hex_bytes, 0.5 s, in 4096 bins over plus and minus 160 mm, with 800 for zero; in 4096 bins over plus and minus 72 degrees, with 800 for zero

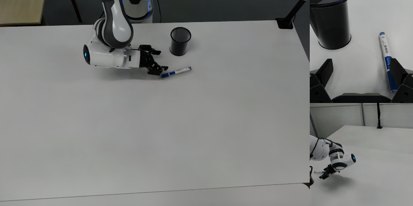R 60 817 588, 83 48 28, 33 -3 -94, 88. Camera 858, 2 91 42, 100 -2 0

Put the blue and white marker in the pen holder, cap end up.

76697171A8056D87FB451
